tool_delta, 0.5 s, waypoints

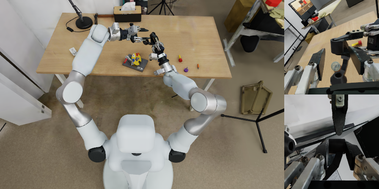R 69 652 769, -41 -49 77, 39 -85 -34, 28. L 43 638 765, 90 27 33, 19 44 -88, 42. Camera 877, 1 88 48, 100 -1 0

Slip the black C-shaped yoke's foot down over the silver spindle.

R500502501500501500488 L499501530497499499499
